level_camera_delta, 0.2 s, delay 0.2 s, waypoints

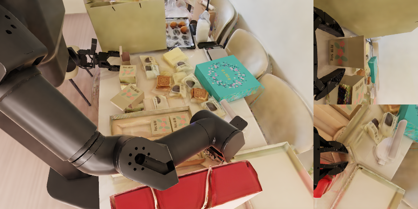R 250 783 315, 24 95 20, 66 -1 -75, 29. L -196 790 911, 95 25 17, 17 0 -99, 102. Camera 838, 0 80 60, 100 0 0

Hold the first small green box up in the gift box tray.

R498501501500500500499 L501501500500500500485
